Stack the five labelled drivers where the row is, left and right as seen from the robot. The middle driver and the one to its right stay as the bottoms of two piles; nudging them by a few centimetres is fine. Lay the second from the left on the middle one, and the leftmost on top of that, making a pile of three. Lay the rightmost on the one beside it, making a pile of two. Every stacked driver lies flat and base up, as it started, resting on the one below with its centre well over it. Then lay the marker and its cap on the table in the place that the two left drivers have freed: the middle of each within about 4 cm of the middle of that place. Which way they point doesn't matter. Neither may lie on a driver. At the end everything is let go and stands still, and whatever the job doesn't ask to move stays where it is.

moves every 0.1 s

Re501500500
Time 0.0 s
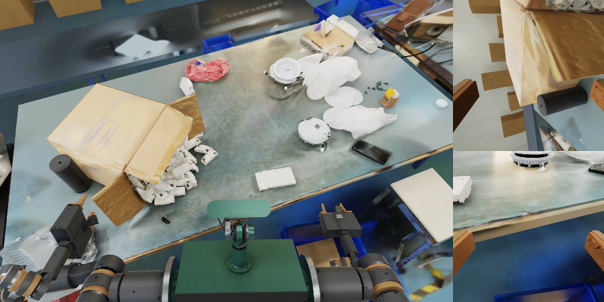C556 R611791374499535594600499501072e617790233 L381715343499535594500594465072e321738273

R501500502e506500501 L502501500
R504501501e513498500 L502501500
R506502501500499500500e519496500
R508503501499498499500e524495501
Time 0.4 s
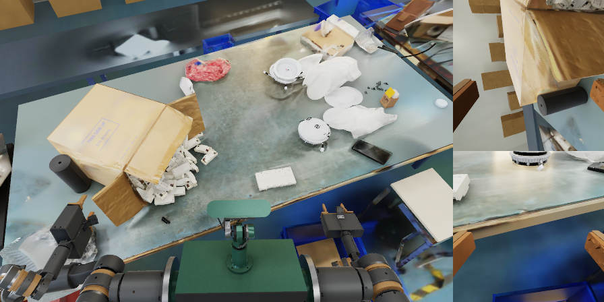C556 R613792374499536593600499502072e623788233 L381715343499535594500594465072e321738273

R511503501e529493501
R513504502500498500500e534490500
R515504502499497499500e539487501
R517503502499497499500e543483503
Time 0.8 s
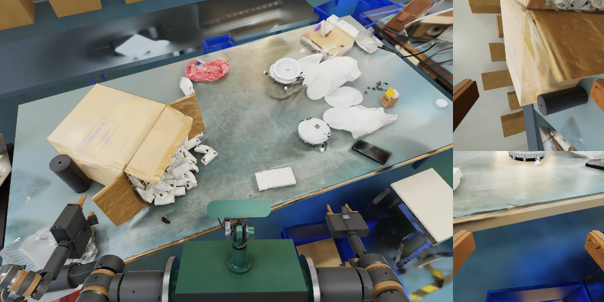C556 R619793374496537593600499505072e638783233 L381715343499535594500594465072e321738273

R518502502499497499500e546479504
R521502503498497499500e548475506
R522501504497497499500e550470509
R523499505497497499500e551465512
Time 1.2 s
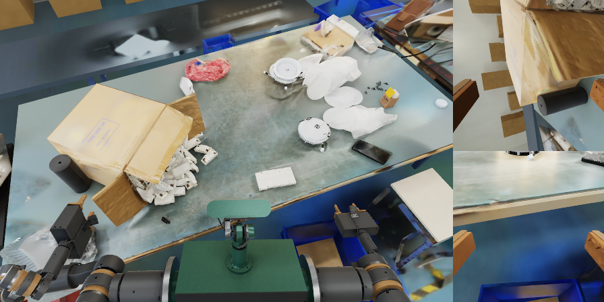C556 R628794375493541591600499508072e658771236 L381715343499535594500594465072e321738273

R523496506497496499500e550459514
R524494507497496498500e549455517
R523492509497496499500e546450521
R522489511496496499500e544444526
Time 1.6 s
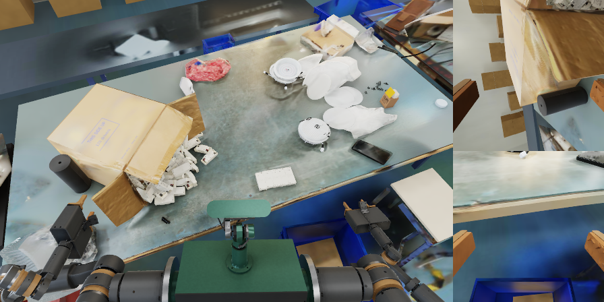C556 R638792378488545588599499514072e678751244 L381715343499535594500594465072e321738273

R521486513495497498500e540440530
R519483515495496498500e535437534
R516480518495496499500e528433537
R512479520494497499500e521431541
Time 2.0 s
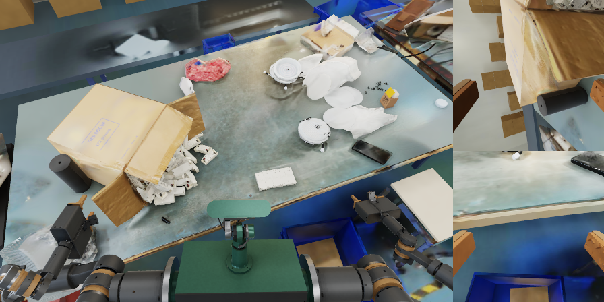C556 R645785384484553584598501518072e691724259 L381715343499535594500594465072e321738273

R507476521494497498500e514429545
R503475523494497498500e505429546
R497474525493496499500e497430549
R491474525493497499500e489432550
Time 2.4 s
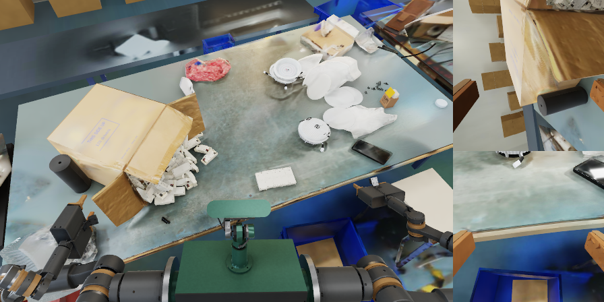C556 R645775394481561577598503522072e692694279 L381715343499535594500594465072e321738273

R485474526493498498500e480434552
R479476526493497498500e472437551
R472478525493497498500e465442550
R467480524493498498500e458446549
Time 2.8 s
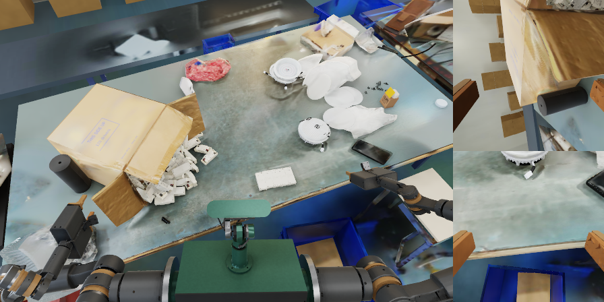C556 R634766404480570569597504524072e680669300 L381715343499535594500594465072e321738273

R461482522492499498500e452451547
R458486519492499497500e447457543
R452490515493499498500e444464540
R449493513493499498500e440469536
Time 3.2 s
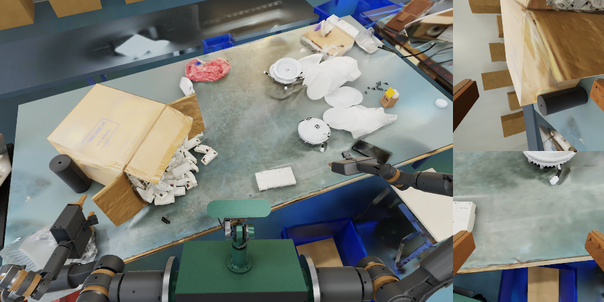C556 R615761411481578559597506523072e656651319 L381715343499535594500594465072e321738273

R447497509493499497500e438474533
R447500506493499497500e437480528
R445504501493499497500e437485524
R447507498494500497500e438489519
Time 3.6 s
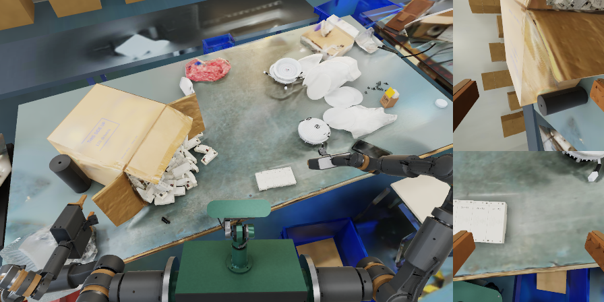C556 R592763412484585550597505523072e630643330 L381715343499535594500594465072e321738273

R449509494494500497500e441494515
R450511491494500497500e443497511
R453512489495500497500e446500508
R457513487496500497500e449502505
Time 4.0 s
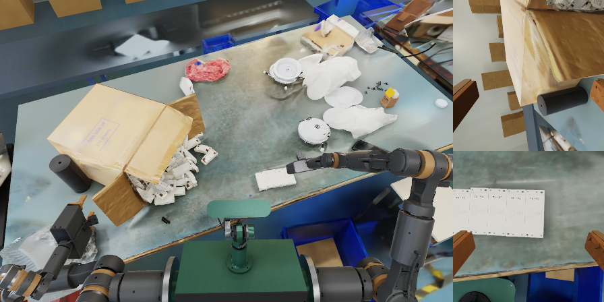C556 R573767407487589543598504522072e608642335 L381715343499535594500594465072e321738273

R461514486495500497500e453503503
R465514485496500497500e457505501
R469512486497500498500e463505499
R474511487497500498500e468505498
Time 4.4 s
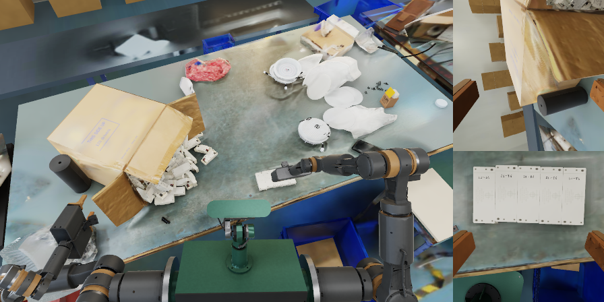C556 R557775400491593537598502521072e589644336 L381715343499535594500594465072e321738273

R479509489498500498500e474505497
R484507491498500498500e480504497
R489505493e485503497
R493502497e492501498
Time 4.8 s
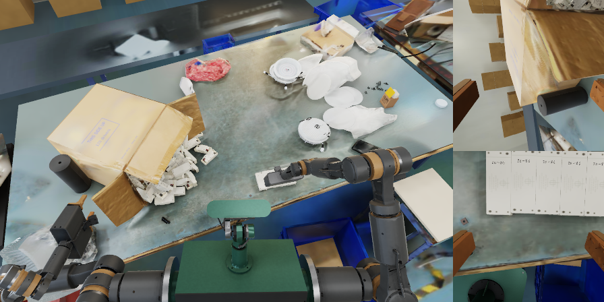C556 R551778396493594534598500521072e581646335 L381715343499535594500594465072e321738273

R497499499e497500499
R499498501
R500498501
R500498501
R500498502
R500498502
hold
R499505502498501499500e497505505
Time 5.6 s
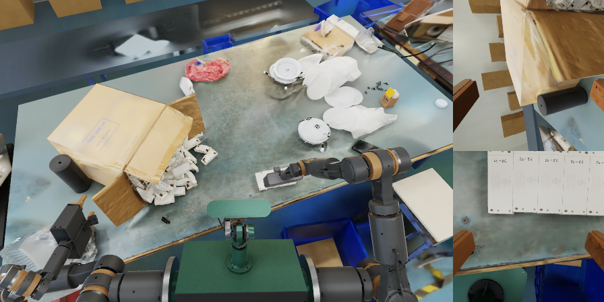C556 R550778396493594534598500521072e580648336 L381715343499535594500594465072e321738273

R499521504492501498500e494518518
R498537506486501498500e492532532
R496544504484501497500e491540536
R495539502486500497500e491539531
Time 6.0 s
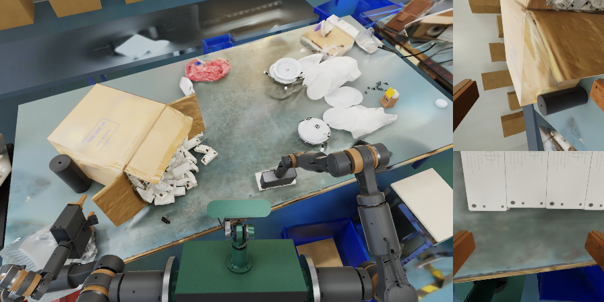C556 R549793397497599514598500519072e577659347 L381715343499535594500594465072e321738273

R495527499491500499500e494527519
R498511499496500500500e497511508
R500502500
hold
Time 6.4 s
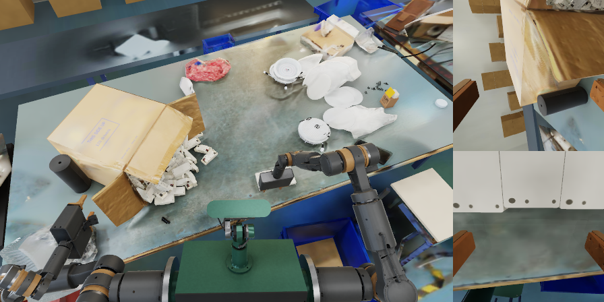C556 R548798396498600508598500519072e576665351 L381715343499535594500594465072e321738273

hold
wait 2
R500505501500500500490
R501510501500500500490
R501508500
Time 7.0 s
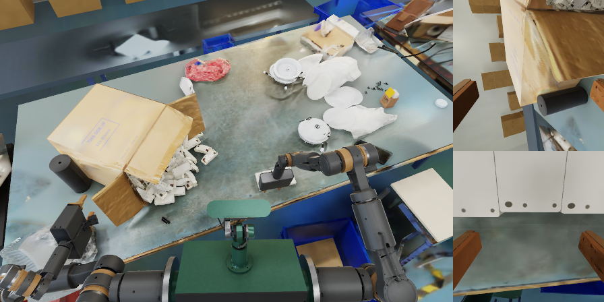C556 R549800397498600508598500519063e575666352 L381715343499535594500594465072e321738273

R500507501
R499508502
R500506501
R500505503
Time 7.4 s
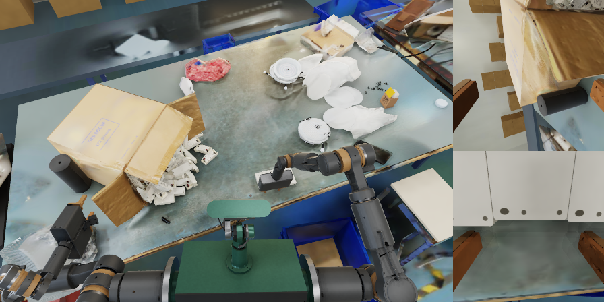C556 R548803397498600508598500519063e575668353 L381715343499535594500594465072e321738273

R499504505
R499503503
R499501503
R499500505
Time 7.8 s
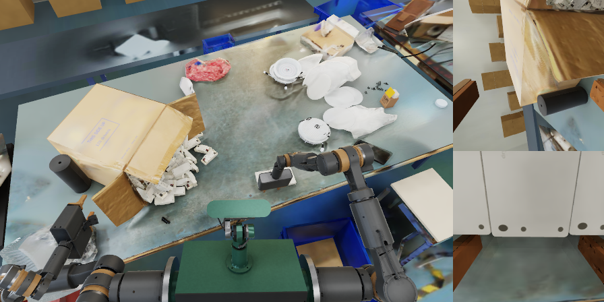C556 R548804399498600508598500519063e575670354 L381715343499535594500594465072e321738273

R499500505
R499500504
R499500504
R500500504
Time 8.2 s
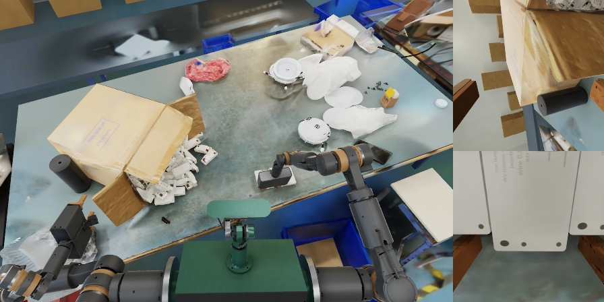C556 R548804401498600508598500519063e575671355 L381715343499535594500594465072e321738273

R499500503
R499500503
R500500503
R500500504
